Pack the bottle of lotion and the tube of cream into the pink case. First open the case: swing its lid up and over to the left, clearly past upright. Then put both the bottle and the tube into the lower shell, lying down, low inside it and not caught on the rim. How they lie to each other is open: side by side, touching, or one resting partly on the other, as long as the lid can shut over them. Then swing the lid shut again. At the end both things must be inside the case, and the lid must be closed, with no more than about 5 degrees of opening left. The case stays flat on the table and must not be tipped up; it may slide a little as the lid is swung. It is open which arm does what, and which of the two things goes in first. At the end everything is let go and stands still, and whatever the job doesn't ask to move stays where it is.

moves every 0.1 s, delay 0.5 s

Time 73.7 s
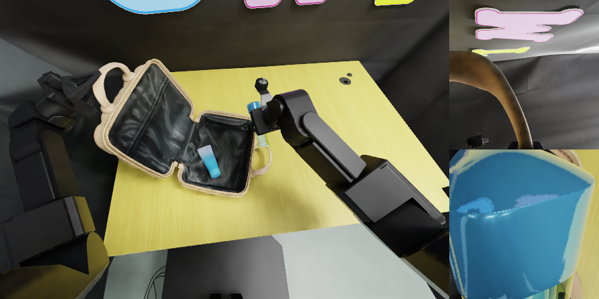C561 R520618333480594528592508539036e589590272 L428574339571474565484403480007e421604236

R500546501486499492500
R508540506490501492500
R506536504492502494500
R503526503495501497500e490490512
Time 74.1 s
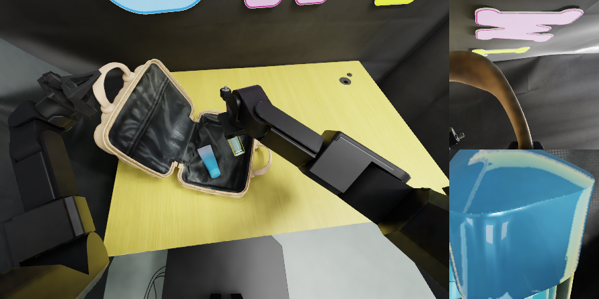C561 R504627329485599503590513542036e577585286 L429574339571474565484403480007e421604236

R502519503497501498500e494488513
R509510508501499496500
R506506507
R503503503
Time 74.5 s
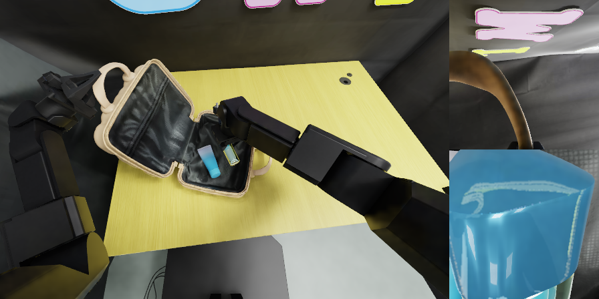C561 R503643328494599487590511543036e569583290 L429574339571474565484403480007e421604236

R501501502e501495505
Re501495505
R504499505
R504499505
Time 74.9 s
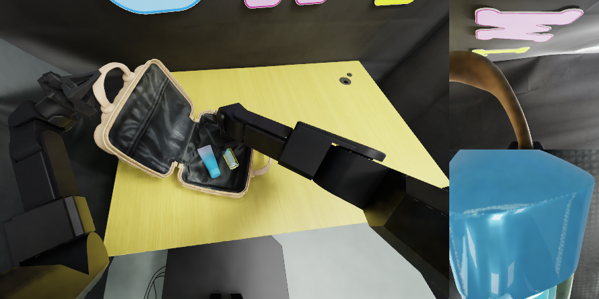C561 R503648328496599484590511543036e567580292 L429574339571474565484403480007e421604236

R504499505
R504499505
R504500504
R502500502
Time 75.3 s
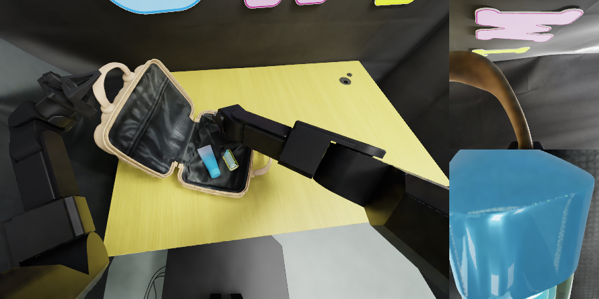C561 R502649327495598483590512543036e566580293 L429574339571474565484403480007e421604236

R502501501
hold
R501500501500500500515
R500500500500500500515
R501501500500501500510
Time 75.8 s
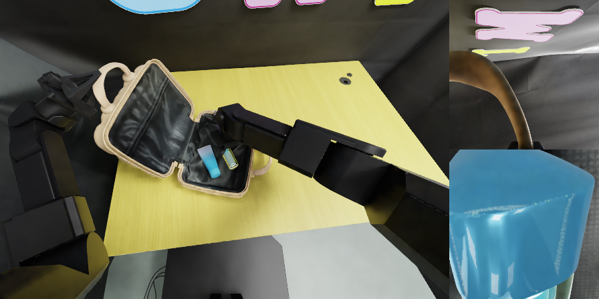C561 R502648328495599484590511543036e566579293 L429574339571474565484403480007e421604236

R500503498
R500503497
R500503497
R500498498
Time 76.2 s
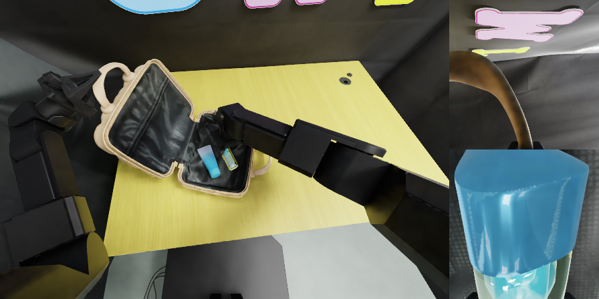C561 R502648329495599485590511543049e566579294 L429574339571474565484403480007e421604236

R500494499
R500485500501499501500
R501477500503499501500e513484511
R503465504507500503500e521479513
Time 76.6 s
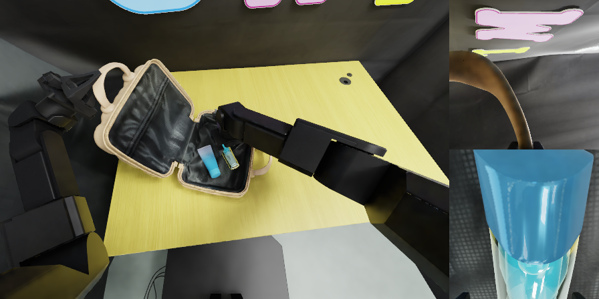C561 R502648329495599485590511543049e566579294 L429574339571474565484403480007e421604236

R504457506512498503500
R505456498515499506500
R508456493517499508500
R520461490519499509500e546487492
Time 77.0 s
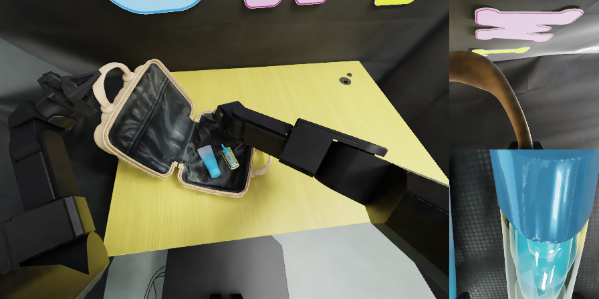C561 R502644327493598484591513540049e569577295 L429574339571474565484403480007e421604236

R528468487519499508500e551488487
R539479480517498504500
R539483481516499505500
R541491474513499505500
